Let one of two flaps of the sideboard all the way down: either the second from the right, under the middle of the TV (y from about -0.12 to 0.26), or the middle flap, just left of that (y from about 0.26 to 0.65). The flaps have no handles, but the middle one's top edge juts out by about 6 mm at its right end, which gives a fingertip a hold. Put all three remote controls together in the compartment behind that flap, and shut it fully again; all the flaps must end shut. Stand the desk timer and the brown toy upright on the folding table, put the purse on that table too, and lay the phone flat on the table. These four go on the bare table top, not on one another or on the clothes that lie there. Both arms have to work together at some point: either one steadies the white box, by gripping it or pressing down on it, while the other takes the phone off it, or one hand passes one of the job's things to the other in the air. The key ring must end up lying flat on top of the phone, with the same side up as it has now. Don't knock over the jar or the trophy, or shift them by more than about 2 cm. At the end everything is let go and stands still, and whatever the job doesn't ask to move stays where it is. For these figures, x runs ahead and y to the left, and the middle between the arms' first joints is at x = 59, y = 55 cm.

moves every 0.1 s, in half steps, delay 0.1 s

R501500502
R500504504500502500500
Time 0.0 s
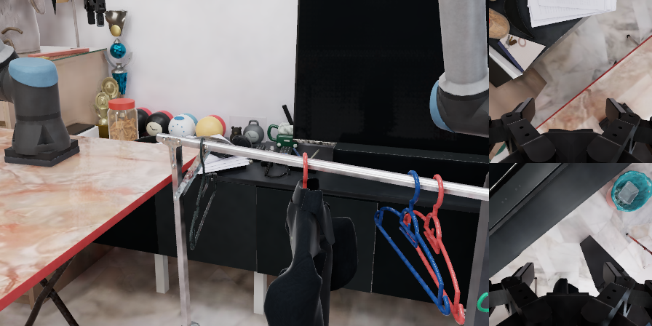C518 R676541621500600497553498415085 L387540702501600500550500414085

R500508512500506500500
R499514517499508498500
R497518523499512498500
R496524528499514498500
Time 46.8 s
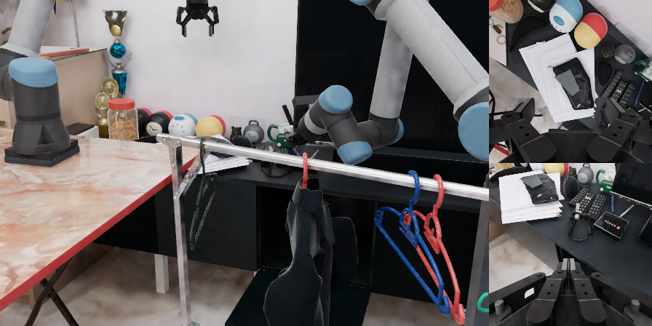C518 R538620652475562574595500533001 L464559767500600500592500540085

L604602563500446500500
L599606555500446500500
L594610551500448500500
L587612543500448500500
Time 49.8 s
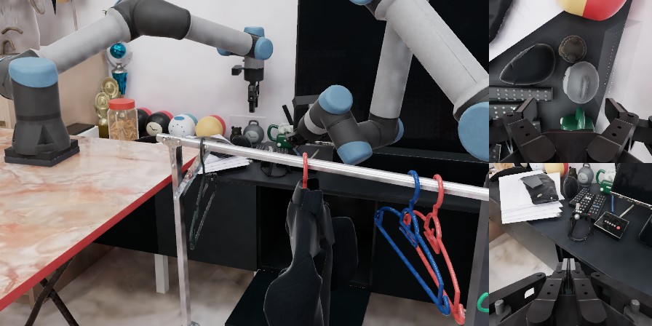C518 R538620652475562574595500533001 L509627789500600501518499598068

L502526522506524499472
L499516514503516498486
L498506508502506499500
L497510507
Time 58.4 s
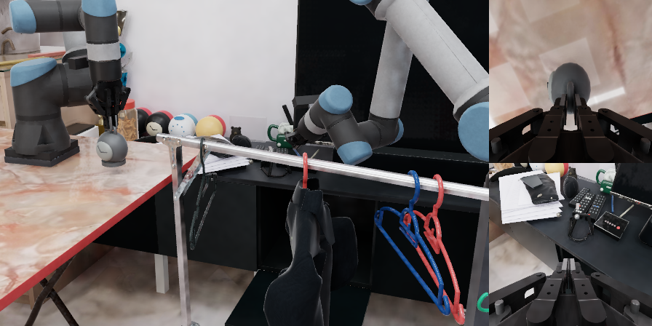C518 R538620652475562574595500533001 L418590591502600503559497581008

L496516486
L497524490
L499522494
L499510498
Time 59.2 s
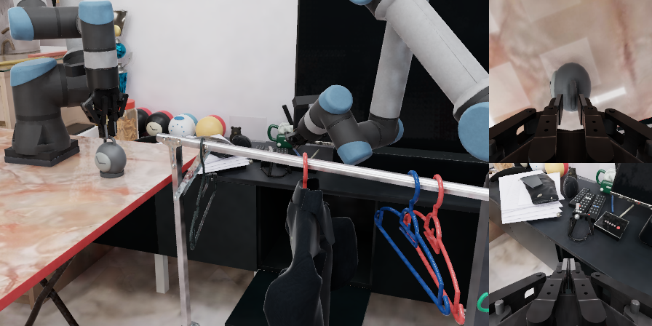C518 R538620652475562574595500533001 L418594589502600503559497581031

L500500500500500500509
hold
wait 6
L501466502
L502434503
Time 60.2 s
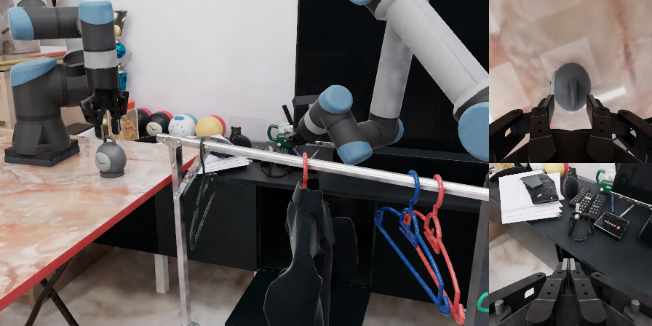C518 R538620652475562574595500533001 L418593590501600503559496581040

L512412528498514501515
L521416550498526501515
L528418569497536502530
L529420571497538502518
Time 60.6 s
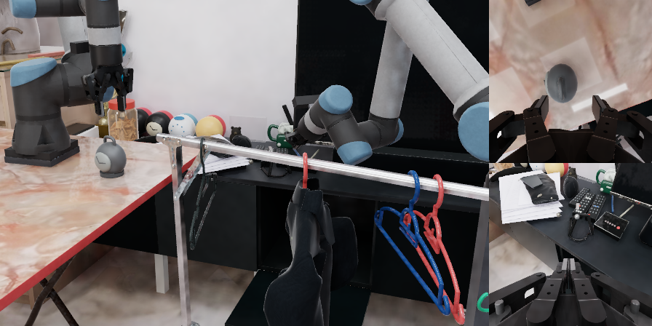C518 R538620652475562574595500533001 L421577597501600502569498572056

L529424571497536502528
L528428569497534502516
L517456543498520501513
L507480519498510501500
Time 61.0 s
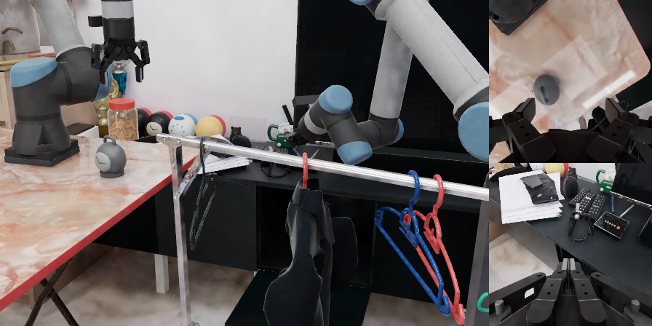C518 R538620652475562574595500533001 L425565609500600500583500556084

hold
hold
hold
hold
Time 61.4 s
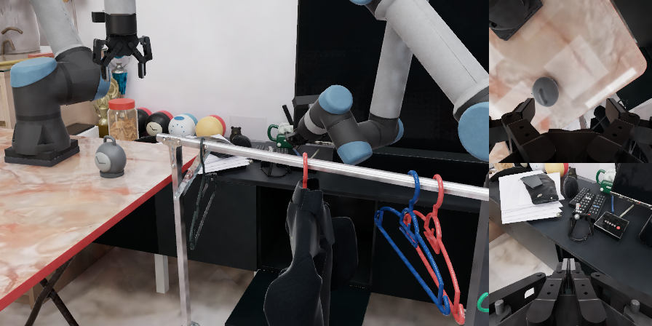C518 R538620652475562574595500533001 L425565609499600500583500555085

L504496500
L515490498
L534482498
L556474499500502500500
L577468503500504500500
L597466509500506500500
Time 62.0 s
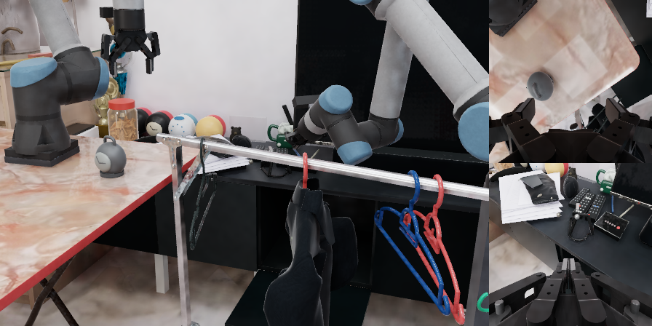C518 R538620652475562574595500533001 L434561609499600500584500555085

L618468517499506498500
L639474532499506498500
L658484551500506500500
L673498577500508500500
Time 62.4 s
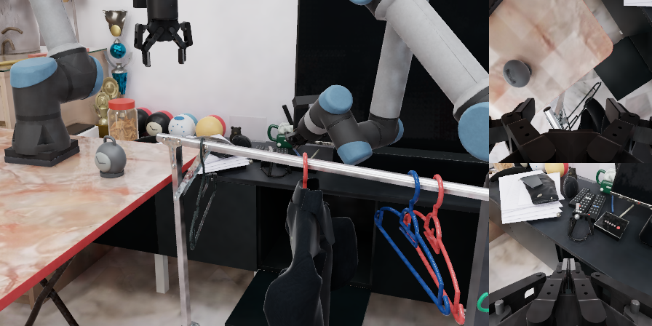C518 R538620652475562574595500533001 L458556614500600500586500551085

L684514606500508500500
L687534639500508500500
L684556671500508500500
L671578705500508500500
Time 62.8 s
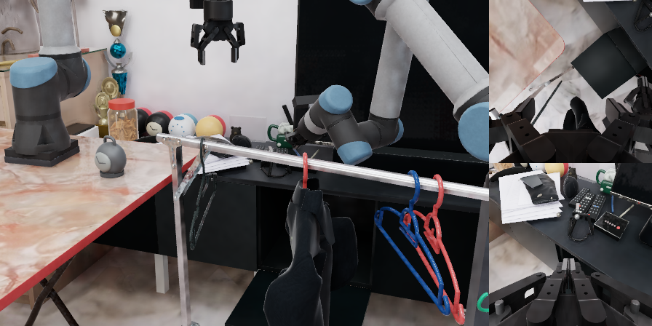C518 R538620652475562574595500533001 L492561637499600500588500547085

L652598735500510500500
L624618762500508500500
L570582673
L546592680500504500500
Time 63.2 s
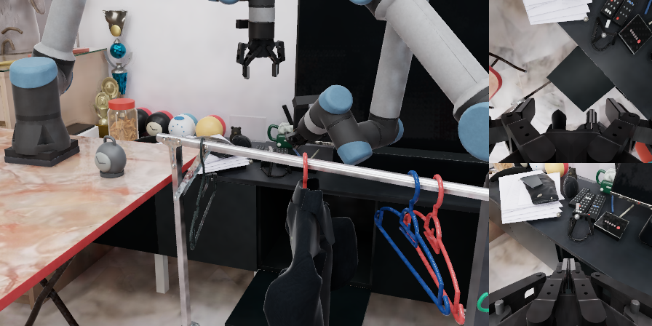C518 R538620652475562574595500533001 L515579680500600500591500542085

L532610710500506500500
L523598687
L501602682500506500500
L481618699500506500500
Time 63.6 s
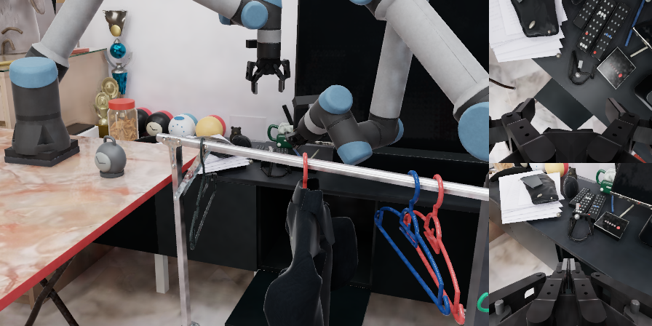C518 R538620652475562574595500533001 L519594709500600500592500539085

L482606675
L465602657500504500500
L450610664500504500500
L425644707500506500500
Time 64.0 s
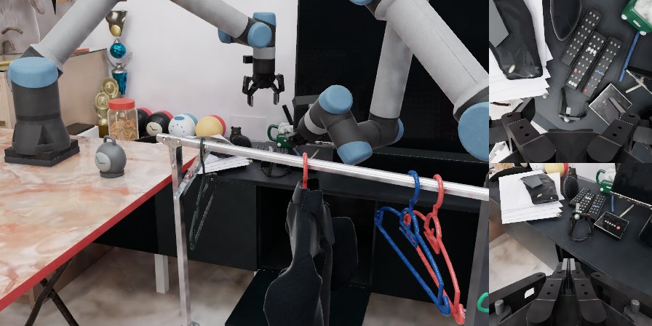C518 R538620652475562574595500533001 L514616745500600500593500536085

L420626673
L425606635500504500500
L440580597
L462550556
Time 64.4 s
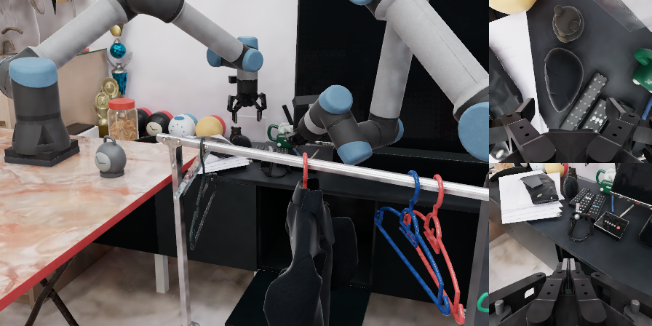C518 R538620652475562574595500533001 L500636771500600500594500534085

L484522524
L494508506
L499504503
L498504501
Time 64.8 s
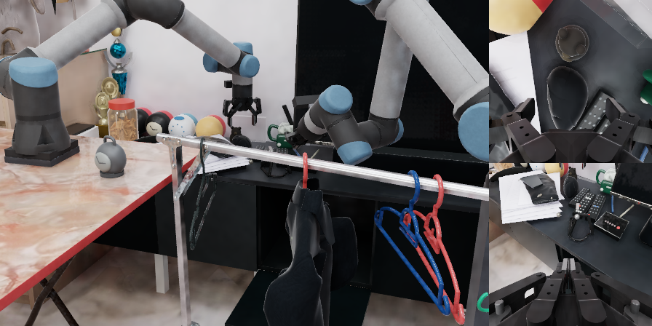C518 R538620652475562574595500533001 L498638774500600500594500534085

L498504501
L498506501
hold
hold
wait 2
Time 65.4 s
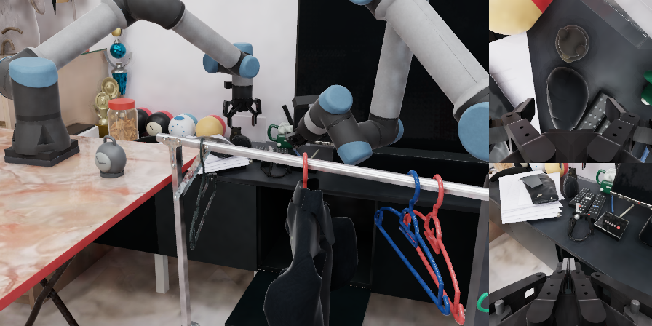C518 R538620652475562574595500533001 L498639774500600500594500534085

L501510495500502500500
L503520486
L505528481500504500500
L505528481
L506526482
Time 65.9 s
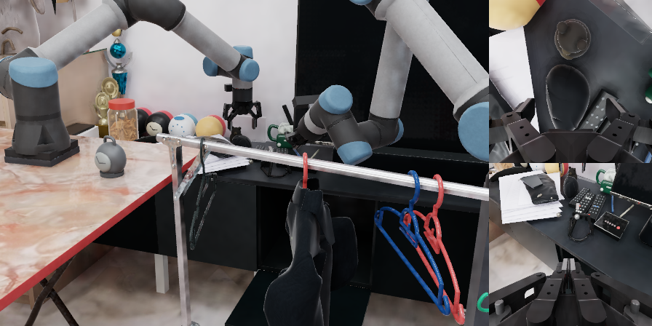C518 R538620652475562574595500533001 L499643772500600500595500532085

L503528486
L502532492
L501536495
L501532495
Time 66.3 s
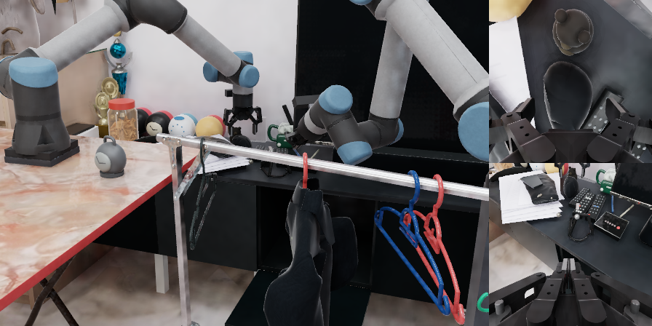C518 R538620652475562574595500533001 L499648771500600500595500532085

L502526496
L502516496
L502512496
L502504496
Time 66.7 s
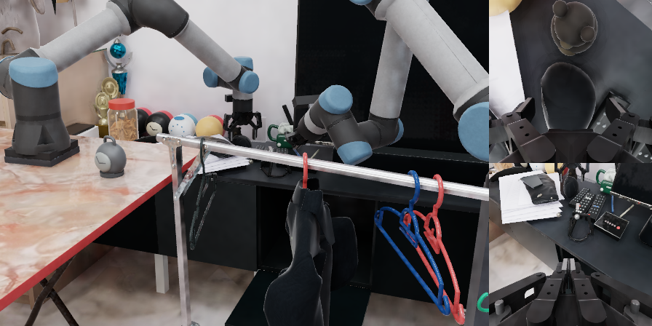C518 R538620652475562574595500533001 L499651771500600500595500532085

L502504496
L511502498
L517502501
L515500502
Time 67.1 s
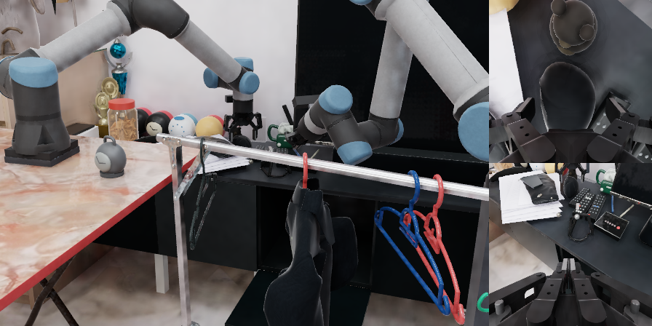C518 R538620652475562574595500533001 L500652771500600500595500532085

L507500500
L501506497
L498510497
L497512495
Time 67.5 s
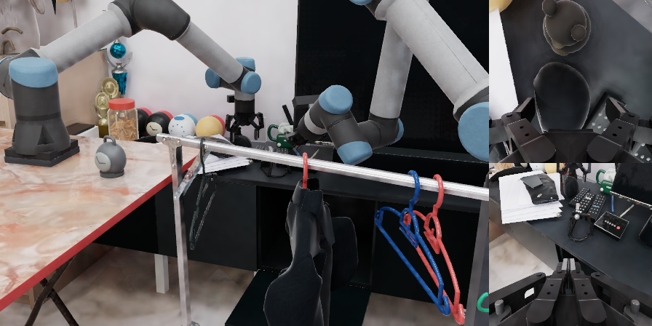C518 R538620652475562574595500533001 L501652772500600500595500532085

L498508497
L498506497
L499504498
L499502498500502500460
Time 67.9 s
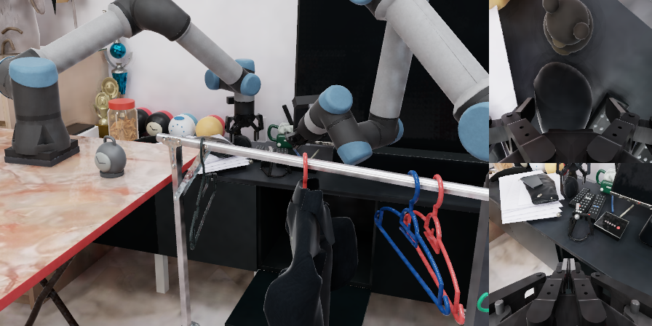C518 R538620652475562574595500533001 L500653771500600500595500532085

L501500497500502500460
L501498497500500500460
L502496499500500500460
L500494500500500500460
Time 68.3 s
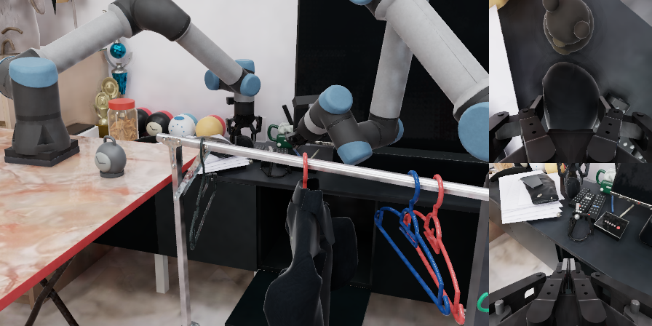C518 R538620652475562574595500533001 L500653771500600500595500532060

L500494500500500500460
L500456500500500500460
L500420500
L500384496
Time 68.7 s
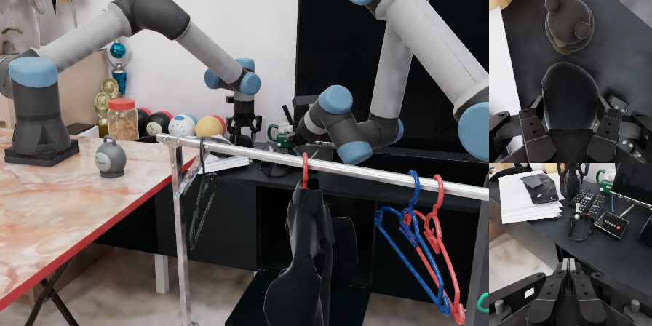C518 R538620652475562574595500533001 L500648771499600500595501532060

L500376493
L490378469
L483388445
L474400422
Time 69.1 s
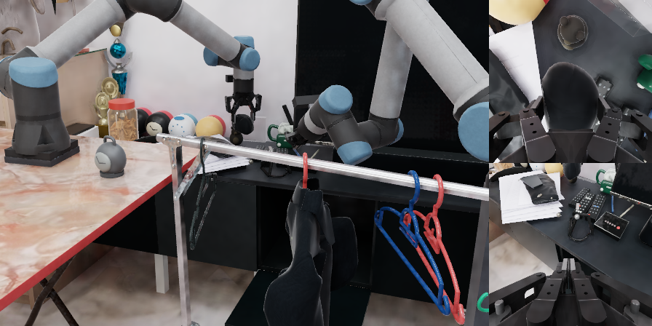C518 R538620652475562574595500533001 L498628766499600499595501532060

L475404417
L474406415
L474406415
L474406415
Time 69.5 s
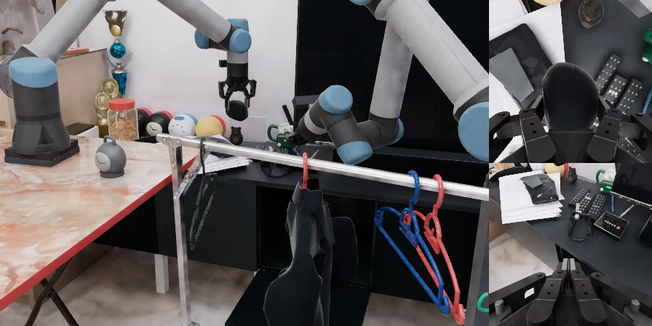C518 R538620652475562574595500533001 L493612751499600499595501532060

L473406413
L473410418
L473416421
L484446451
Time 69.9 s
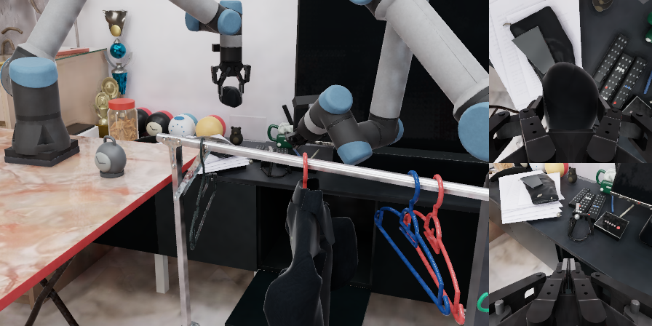C518 R538620652475562574595500533001 L488597736499600500595501532060

L495474477
L502494499
L502496499
L502496499
L502496499
L500496500
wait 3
L503496486
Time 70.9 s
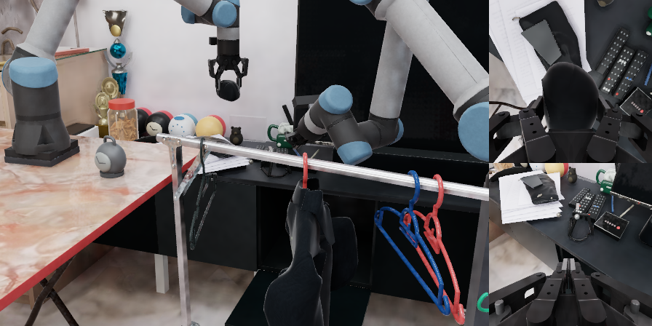C518 R538620652475562574595500533001 L487594733500600500595500532060

L513490448500502500490
L520484390500504500490
L522478332500508500490
L513476286502510499490
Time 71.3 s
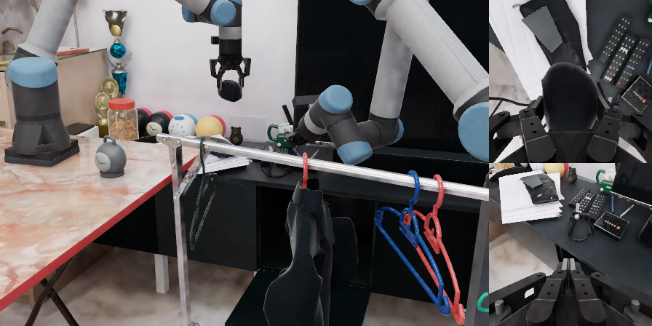C518 R538620652475562574595500533001 L490591716499600500596501530059

L496476254502512499490
L466482237500512500490
L434490234500514500490
L402502243500514500490
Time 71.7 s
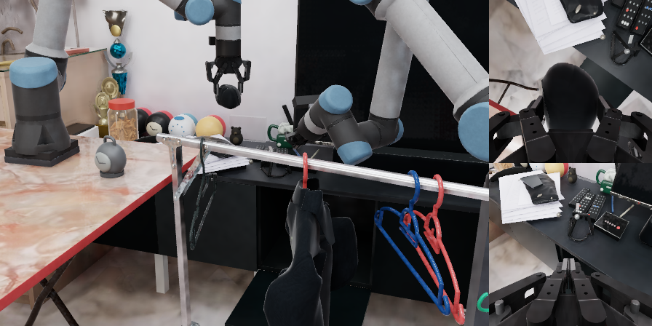C518 R538620652475562574595500533001 L485588670499600500598501522059

L374514266500514500490
L354526299500514500490
L344536335499514498490
L345544372499514498490
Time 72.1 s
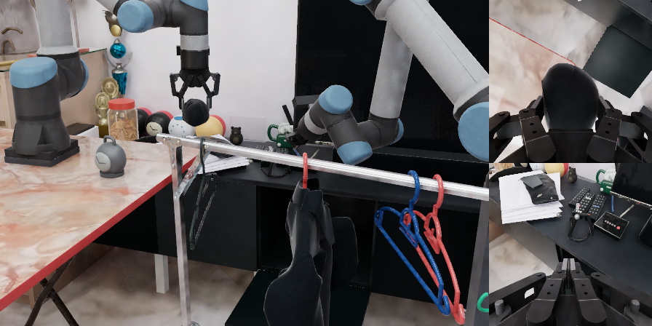C518 R538620652475562574595500533001 L460591631499600500599500512059

L356548405500512500490
L372550435500512500490
L396546460500510500490
L424538479500506500490
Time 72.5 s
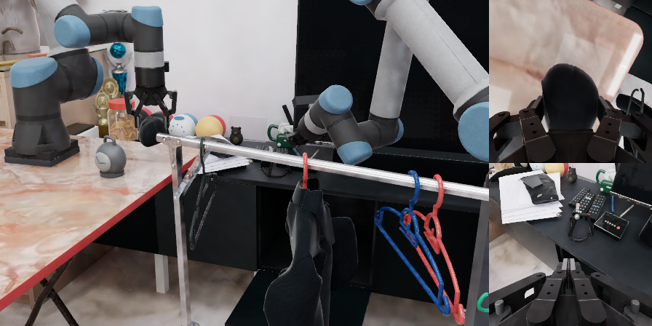C518 R538620652475562574595500533001 L435600617500600500600500505059

L455524488
L481512495
L495504499
hold
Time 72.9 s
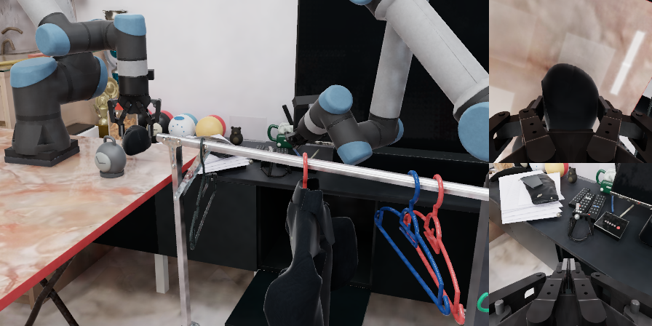C518 R538620652475562574595500533001 L430603615500600500600500504059

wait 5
L500514500
L500526500
L498534501500502500490
L498528501
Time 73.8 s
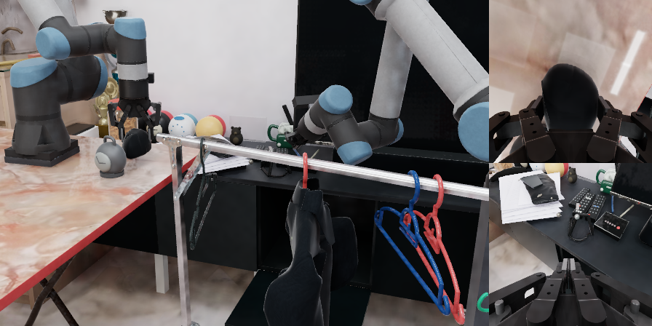C518 R538620652475562574595500533001 L430607615500600500600500504059

L498520501
L500514500
L500508500
L500506500
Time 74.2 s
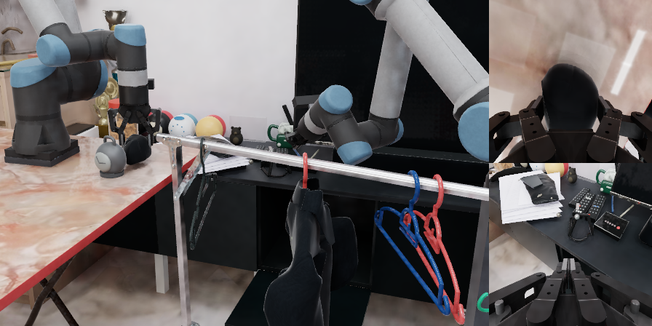C518 R538620652475562574595500533001 L429610615500600500600500503059

L500502500500500500525
L500502500500500500525
L500500500500500500525
L500500500500500500519
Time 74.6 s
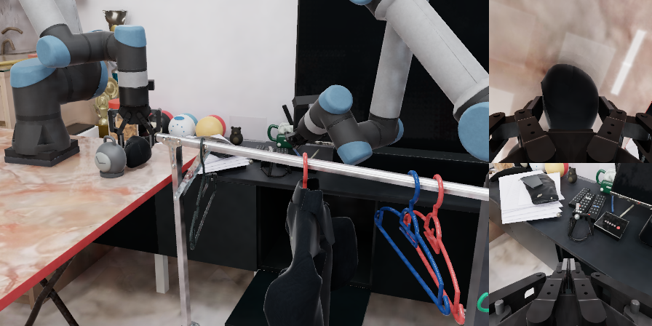C518 R538620652475562574595500533001 L429610615500600500600500503077

L500500500500500500507
hold
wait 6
L501466502
L501432502
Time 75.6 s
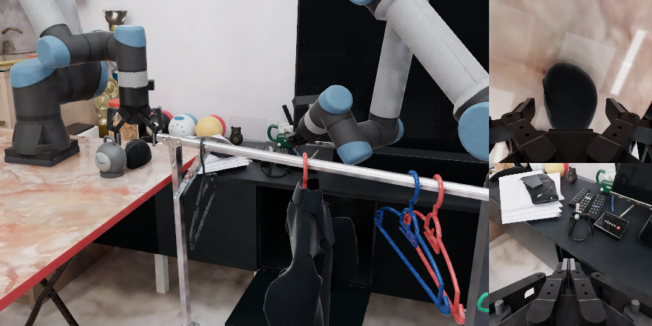C518 R538620652475562574595500533001 L429609616499600501600501503085

L508406521499500498493
L514408543499498498493
L520412567500498500484
L522416575500496500490
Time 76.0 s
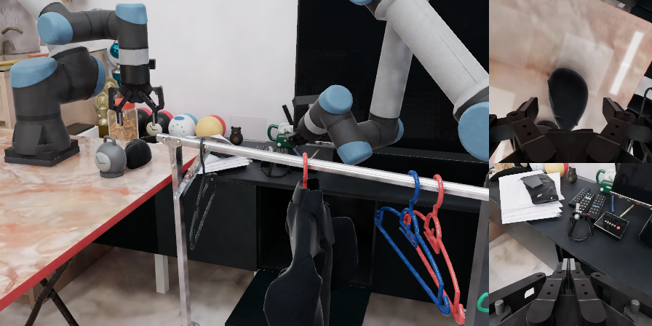C518 R538620652475562574595500533001 L431593622500600500600500504076

L525418579500496500482
L525418579499496498491
L522422575499498498484
L521426574500498500492
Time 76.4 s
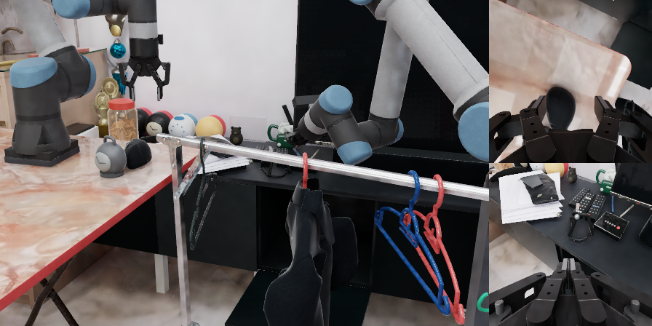C518 R538620652475562574595500533001 L435578636500600500600500506058

L513454544500498500492
L507480519
hold
hold
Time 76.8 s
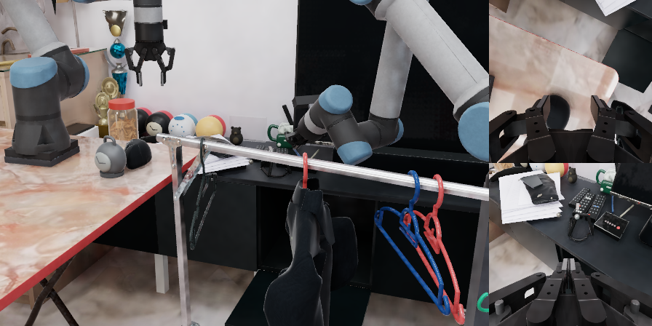C518 R538620652475562574595500533001 L437573642500600500600500506050

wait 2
L504496502
L518490506500496500500
L539480514500494500500
L564472524500490500500
L586466537500488500500
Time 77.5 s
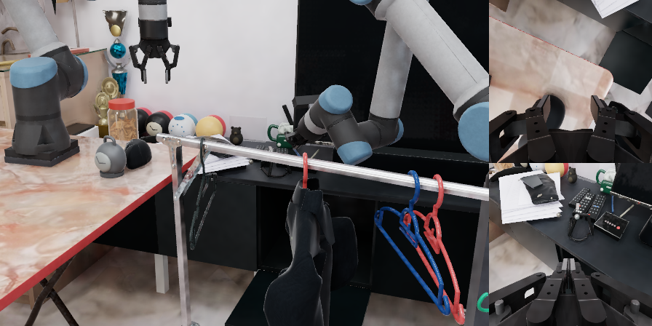C518 R538620652475562574595500533001 L443570644500600500600500510050

L606466550500484500500
L620470567500482500500
L636480588500480500500
L645492611500478500500
